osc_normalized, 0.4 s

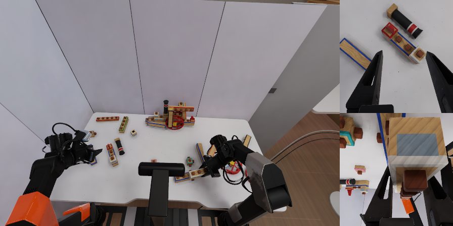R 185 -193 87, -11 49 -86, -96 -26 -3, 31. L 242 333 184, 68 -20 -70, -28 -96 0, 52. Camera -100 -13 808, 70 -1 -72, 3 -100 4

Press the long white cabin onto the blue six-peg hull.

[-0.003, 0.008, -0.056, -0.005, 0.018, -0.013, 1.00, 0.001, 0.001, 0.003, 0.002, -0.002, -0.002, -0.10]
